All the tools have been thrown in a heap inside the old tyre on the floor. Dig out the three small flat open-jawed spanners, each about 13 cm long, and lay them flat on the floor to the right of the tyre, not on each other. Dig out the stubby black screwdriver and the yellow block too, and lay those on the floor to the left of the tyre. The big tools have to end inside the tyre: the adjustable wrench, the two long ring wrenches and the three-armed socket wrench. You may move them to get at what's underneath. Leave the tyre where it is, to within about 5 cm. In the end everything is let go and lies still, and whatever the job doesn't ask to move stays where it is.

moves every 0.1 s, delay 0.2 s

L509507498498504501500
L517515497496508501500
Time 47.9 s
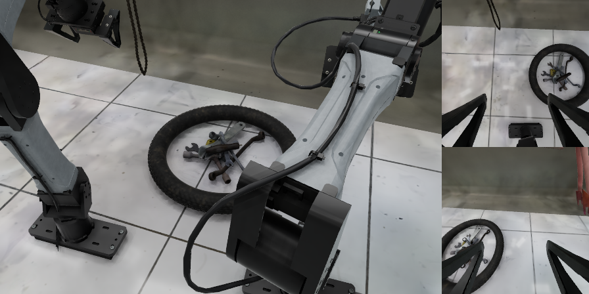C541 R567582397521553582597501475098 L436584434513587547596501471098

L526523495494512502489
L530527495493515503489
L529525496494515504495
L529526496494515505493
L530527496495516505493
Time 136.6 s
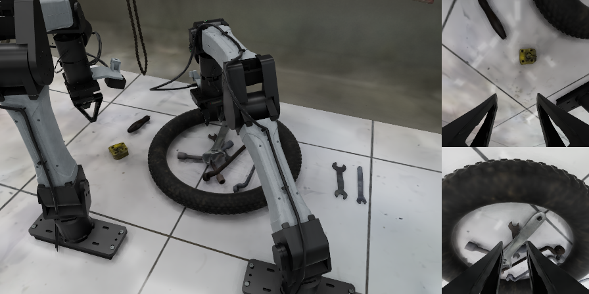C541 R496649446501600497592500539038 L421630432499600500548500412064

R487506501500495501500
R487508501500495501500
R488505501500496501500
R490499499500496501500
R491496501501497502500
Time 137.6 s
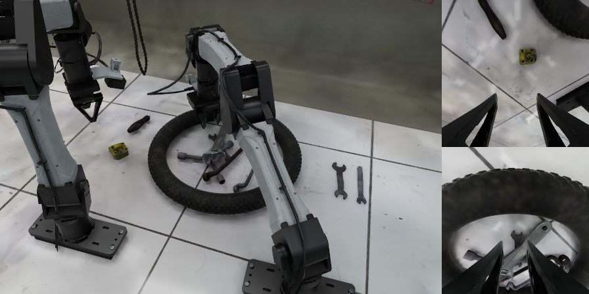C541 R493652448500600499591500541038 L421630432499600500548500412064

R498498500
R500498501
hold
hold
R499506500
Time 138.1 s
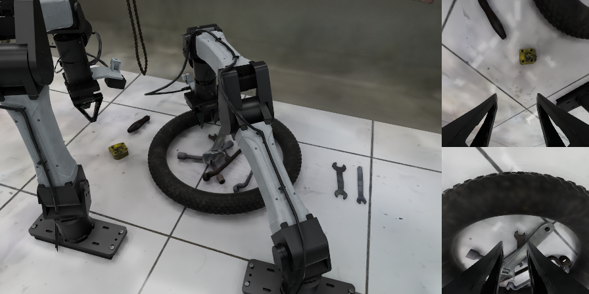C541 R492652448500600499590500543038 L421630432499600500548500412064

R498513501500499500500
R499518498
R499517498
R501514496
R501507497
R504499496
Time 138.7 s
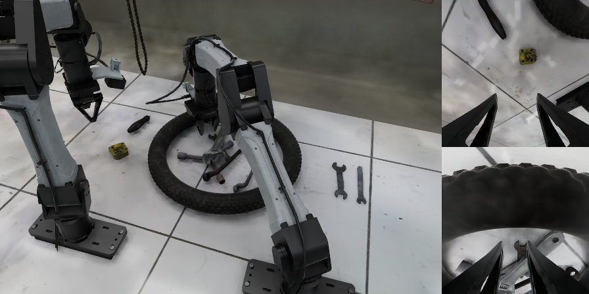C541 R492660448501600498590500544038 L421630432499600500548500412064

R507496495
R509496494
R511496493
R512496492
R514496493
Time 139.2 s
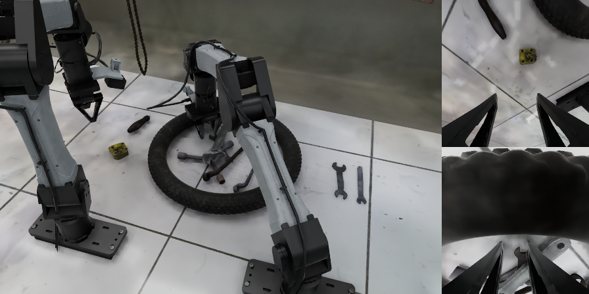C541 R492661447500600499589500545038 L421630432499600500548500412064

R513496494
R511496496
R510496497
R509496497
R509496497
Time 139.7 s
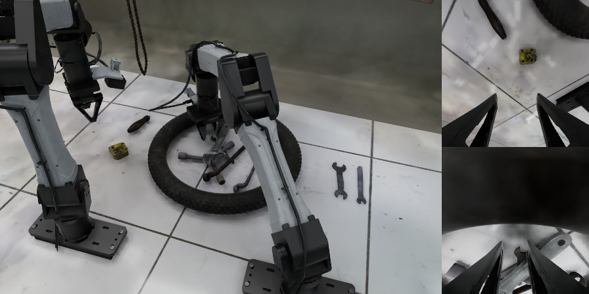C541 R493661446500600499589500546038 L421630432499600500548500412064

R509496497
R507496499
R505496500
R502496500
R500497500
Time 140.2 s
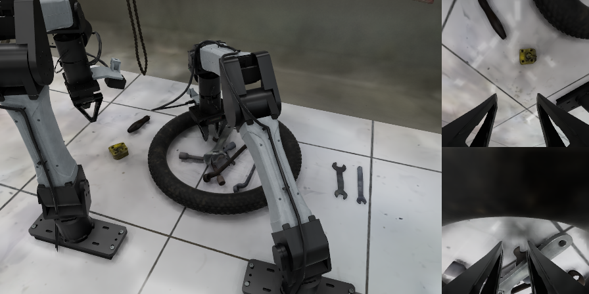C541 R495661445500600498589501545038 L421630432499600500548500412064

R499497501
R499497501
R499497501
R499497501
R499498501
R499498501
hold
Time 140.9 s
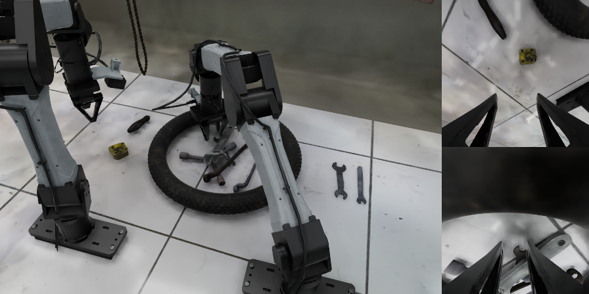C541 R496661445500600498589501545038 L421630432499600500548500412064

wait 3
R501495510501499501481
R503492518501499501481
R508497526501499501481
R514519524499499500490
R519536509495499498500
R520537499494498498500
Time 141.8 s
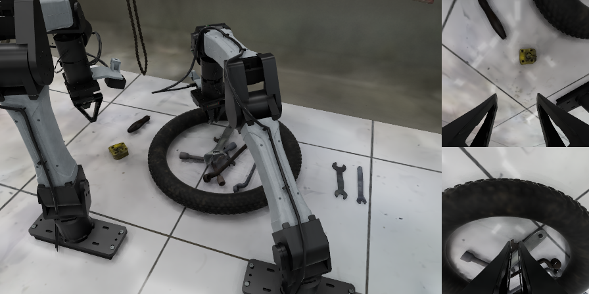C541 R497651453498600504590500544010 L421630432499600500548500412064

R520527493495497499500
R521515491497497499500
R522500492
R521495494
R507491491499499500517
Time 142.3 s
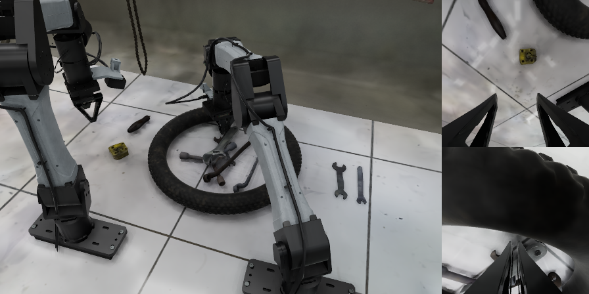C541 R505660451499600499590501544010 L421630432499600500548500412064

R492487488499500500517
R485490487500501500525
R484494487500502500518
R484498487499502499509
R487501491499503499500
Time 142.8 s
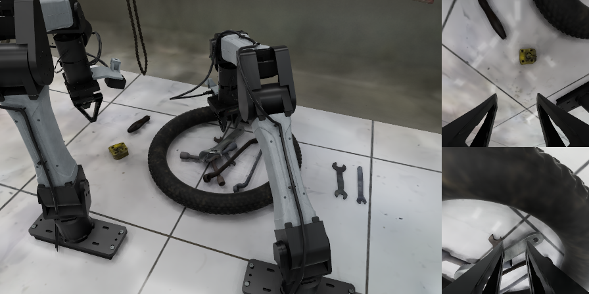C541 R506655447499600499590501543043 L421630432499600500548500412064

R490503493499503500500
R491502493499503500500
R491501494
R489500494500502500500
R490501496
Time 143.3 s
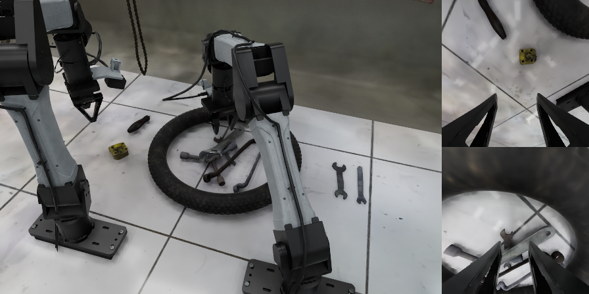C541 R503654444499600498592501540043 L421630432499600500548500412064

R493502497
R495503499
R496503499
R496503499
R496503499
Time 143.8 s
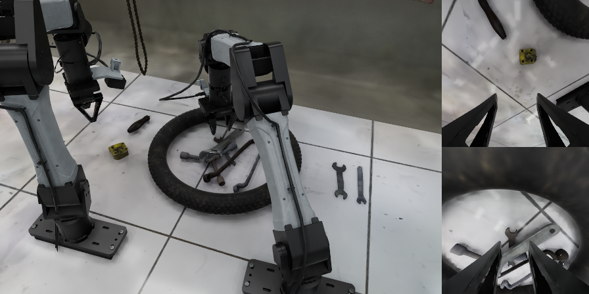C541 R501654443499600498592501539043 L421630432499600500548500412064

R496502499
R497502499
hold
hold
hold
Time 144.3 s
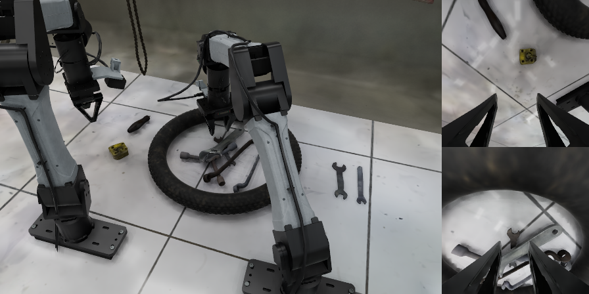C541 R500654443499600498592501539043 L421630432499600500548500412064

hold
R499503500500506500500
R498506500500511500500
R497508500499516499494
R497510500499518499494
R498513500499514499500
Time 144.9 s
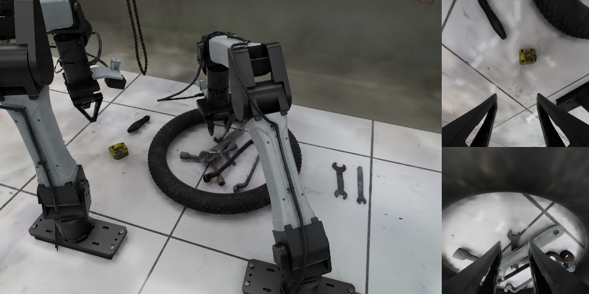C541 R500655443499600499595501531041 L421630432499600500548500412064

R499517500499510499500
R501519498498506499500
R502519497497503499500
R502519497497502499500
R501519498497501499500
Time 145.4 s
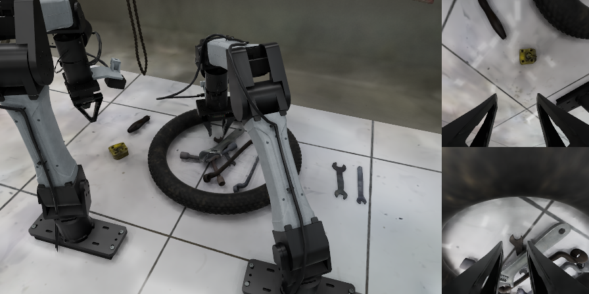C541 R499657444499600500598501519038 L421630432499600500548500412064

R502519497497501499500
R502518497497500499500
R502517495496500498500
R502514496496500498500
R502513497497500499500
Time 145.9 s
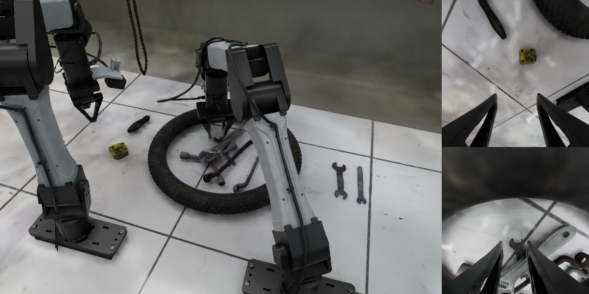C541 R499659444498600501598501519038 L421630432499600500548500412064

R501513497497500499500
R501514497497500498500
R502513497497500499500
R502512497497500499500
R501509498
R501505499
R501504499
R501504499499500499463
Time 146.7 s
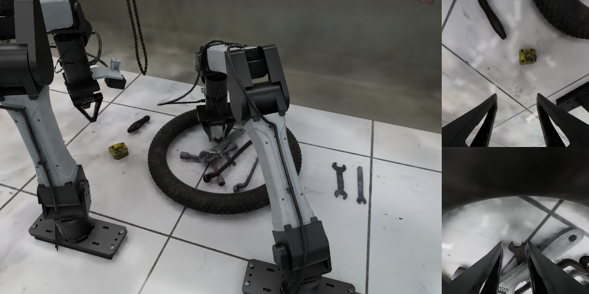C541 R499661444499600499598501518038 L421630432499600500548500412064

R501504499499500499463
R500504499499500500477
R499504499499500500477
R499504499498500501477
R494499506502498501490
R489495514506497502490
R484490522510495503490
R480485529513494504490
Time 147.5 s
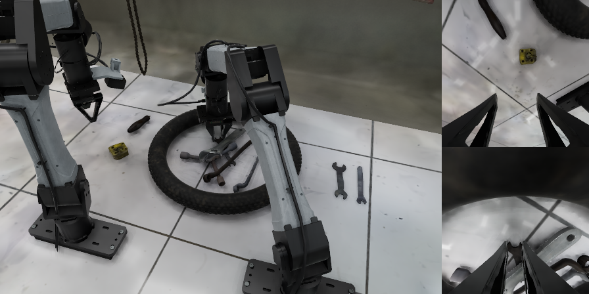C541 R499661444500600500598500519024 L421630432499600500548500412064

R479479532516492505490
R479473533519492505490
R480467533521491506490
R481460531522491506490
R484450524521491506490
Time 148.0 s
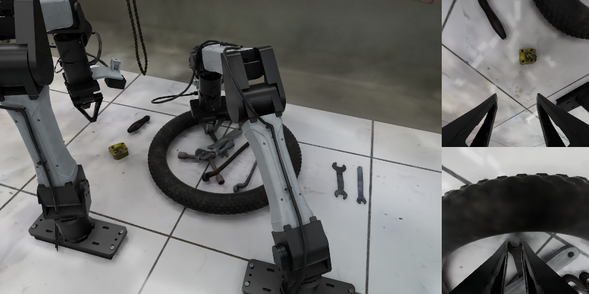C541 R492660455494598517597501525025 L421630432499600500548500412064

R484439523521492506490
R486422521518493505490
R489426516515495505490
R491413515514496505490
R493426513512497504490
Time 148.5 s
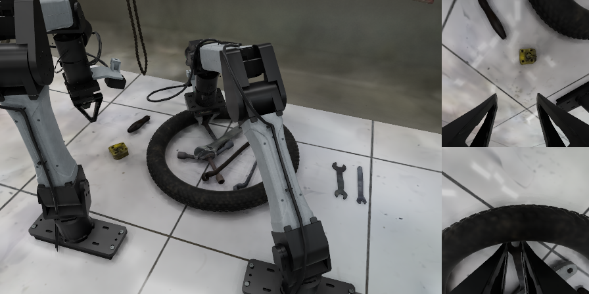C541 R488653459490596528595501531025 L421630432499600500548500412064

R493437513512497504490
R495454509510497504490
R497462504508497503490
R497462504508497503490
R497462504508497503490
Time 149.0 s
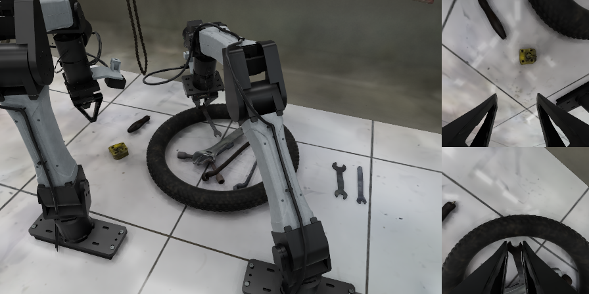C541 R487644461489594531595501531025 L421630432499600500548500412064

R497466503507498502490
R498477503505499502490
R499491501
hold
R499505500
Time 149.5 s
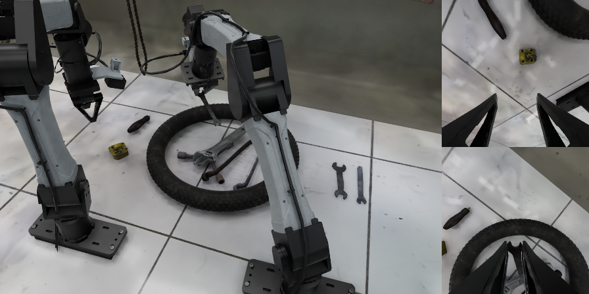C541 R487633463486591539594500533025 L421630432499600500548500412064

R499505500
R500505500
R500504500
R500504500
R500504500
R500504500
R500504500
R500504500
R500504500
R500504500
R500504500
R500504500
R500504500
R500504500
R512504494497503499490
R524503488496507498490
R536504481494510498490
R544494479495513499490
R549480482498515500490
R537475489501512500490
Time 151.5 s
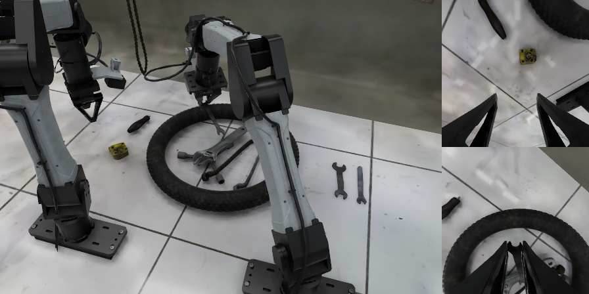C541 R493641457490595529596501529024 L421630432499600500548500412064

R536479486500512499490
R539487480497512498490
R546491475495514498490
R540488483498512498490
R540486483498513499490
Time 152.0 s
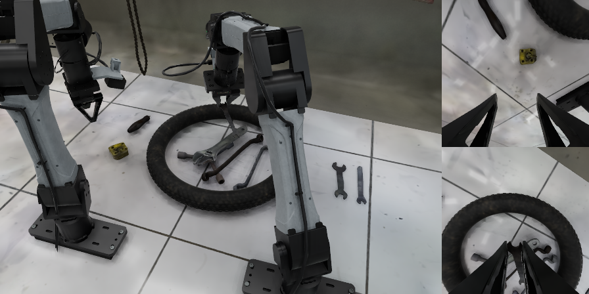C541 R506638451494596526599502516024 L421630432499600500548500412064

R540487480497513499490
R545489475496514499490
R537489481498511499490
R536488480497511499490
R538489478496512499490
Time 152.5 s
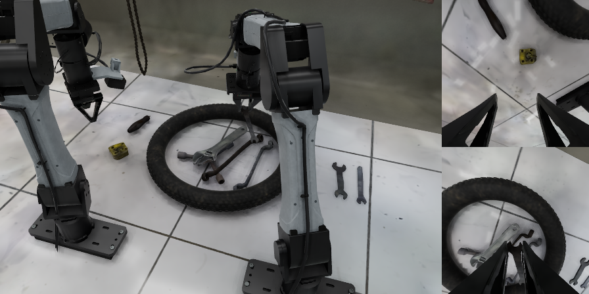C541 R521637445498598521600502501024 L421630432499600500548500412064

R544490474495514499490
R536490480498512499490
R535490480498511500490
R536491477497511500490
R542491473495513500490
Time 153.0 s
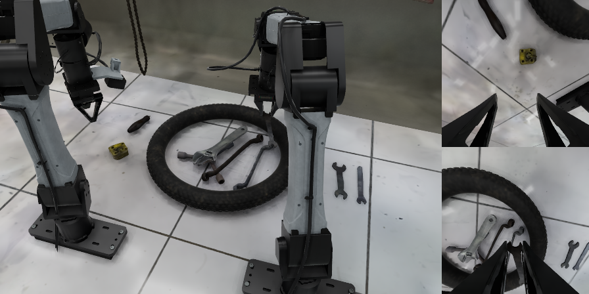C541 R533636439501599515599501488024 L421630432499600500548500412064

R533491478496511500490
R532491479497511501490
R534492477497511501490
R540492473496513501490
R532491477497510501490
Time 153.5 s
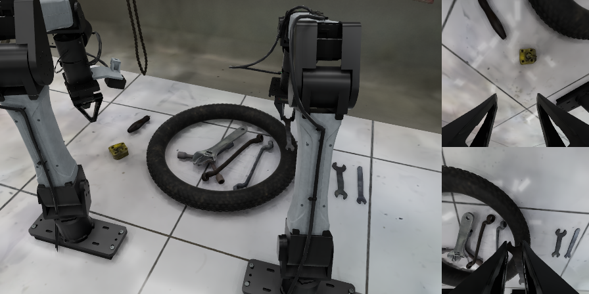C541 R547636433501600508597501474024 L421630432499600500548500412064

R529497478497509501490
R530503477496509501490
R534508473495511502490
R527505478497508501490
R517516483497505501490
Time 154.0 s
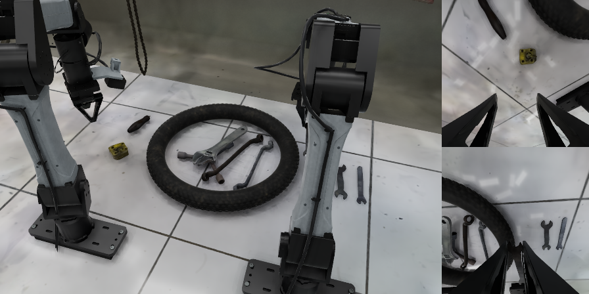C541 R561638426500600502592501460024 L421630432499600500548500412064

R510527486498503501490
R508534488
R506528487497502501490
R505525488497501501490
R503526490497500501490
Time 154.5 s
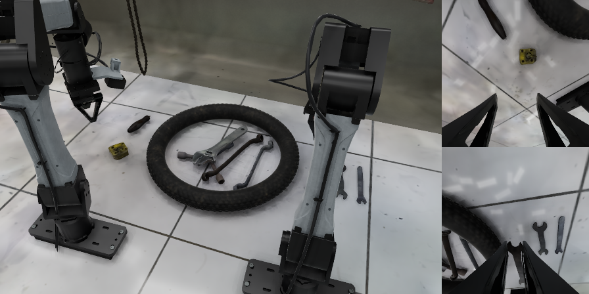C541 R566647423500600501589501455024 L421630432499600500548500412064

R502528489496500501490
R502526489496500501490
R502522489496500501490
R502518490497500501490
R502517490497500501490
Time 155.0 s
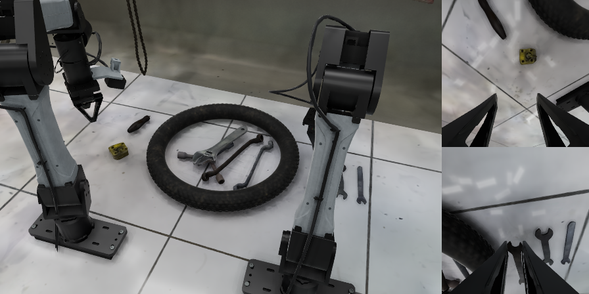C541 R566654423500600501589501455024 L421630432499600500548500412064

R502517490497500501490
R502517490496500501490
R502517489496500501490
R502514490497500501490
R502511489497500501490
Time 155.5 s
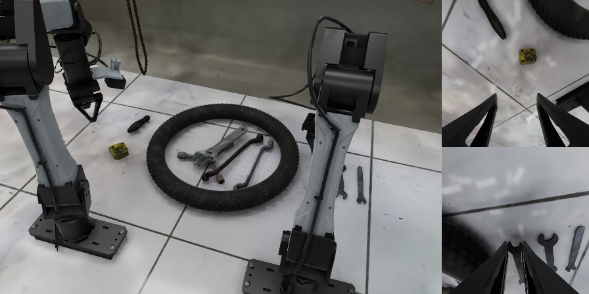C541 R566658423500600501589501455024 L421630432499600500548500412064

R502508490497500501490
R502508490497500501490
R503508490497500501490
R503507490
R502506492
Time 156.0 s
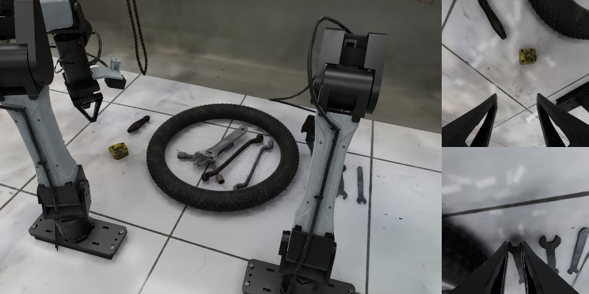C541 R566659423500600501589501455024 L421630432499600500548500412064

R500504496
R500502498
hold
hold
hold
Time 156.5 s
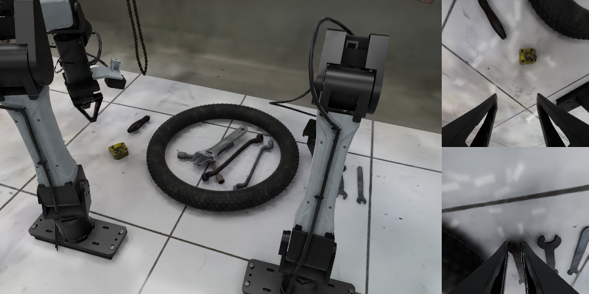C541 R567660421499600499589500455024 L421630432499600500548500412064

R500500500500501500514
R500500500500501500514
R500500500500501500512
hold
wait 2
R500489500
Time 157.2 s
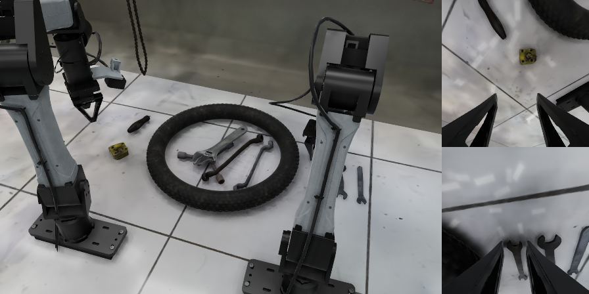C541 R566660421499600498589500455037 L421630432499600500548500412064

R500478500
R501461502
R503444510505500498500
R505432515508500497500
R505426516509500497500
R505443515510500497500
R504463513509500497500
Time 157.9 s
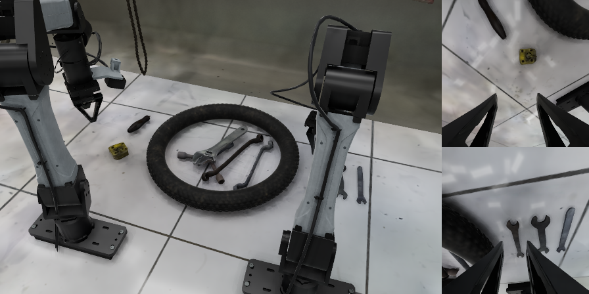C541 R566647418497600491589499455037 L421630432499600500548500412064

R502478507506500498500
R502481506505500498500
R502481507506500498500
R502481507506500498500
R502483506505500498500
